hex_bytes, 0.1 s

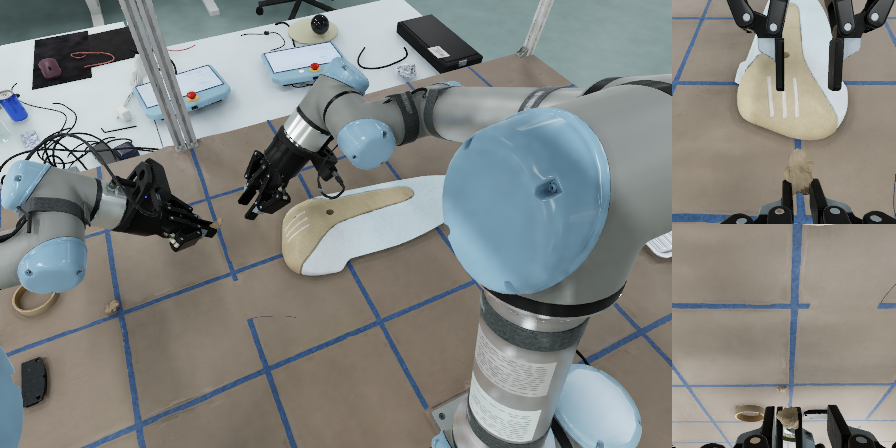R -166 637 539, -60 75 -27, 42 0 -91, 39. L -246 669 510, 64 71 29, 42 0 -91, 16. Camera 828, 0 79 62, 100 0 0

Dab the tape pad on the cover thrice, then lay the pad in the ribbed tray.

7F27FB80E8008008008F6800800800800800800FEC
